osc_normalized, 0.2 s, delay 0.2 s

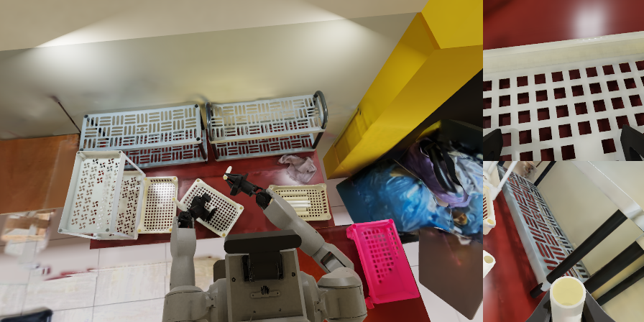R 526 94 203, 58 81 -7, 64 -40 65, 19. L 441 199 30, 49 -51 -71, -72 -70 0, 87. Camera 80 45 1431, 39 -2 -92, -8 -100 -1

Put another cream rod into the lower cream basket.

[-0.036, -0.166, -0.021, -0.100, -0.141, -0.023, 1.00, 0.000, 0.000, 0.000, 0.000, 0.000, 0.000, -0.96]
